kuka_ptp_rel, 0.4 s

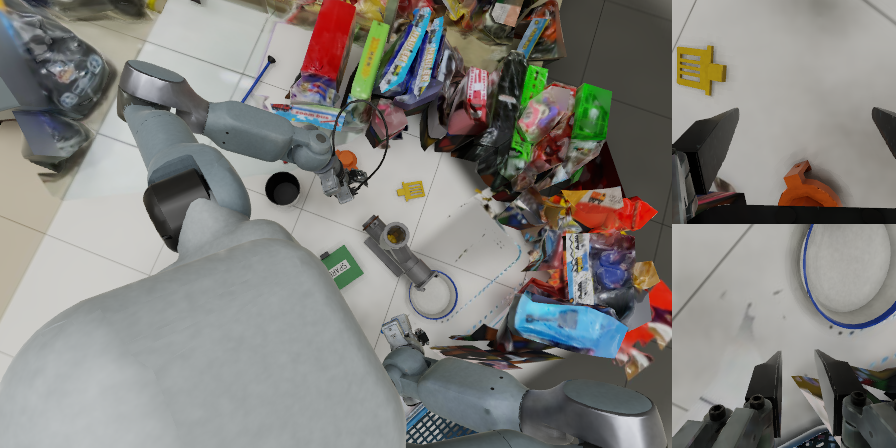R joints 23 69 -138 123 81 -19 53, 231 -212 139, 32 -3 -95, 94 -8 32, 23. L joints 76 -28 2 -108 26 12 36, 304 240 125, 30 -29 -91, -92 18 -36, 85. Camera 109 29 1191, 8 14 -99, 86 -51 0

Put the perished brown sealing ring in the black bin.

R: GRIP(23.4)
L: PTP_REL {A1 6.73, A2 -0.13, A3 -4.03, A4 4.08, A5 -10.63, A6 -13.17, A7 -10.15}
L: GRIP(86.1)
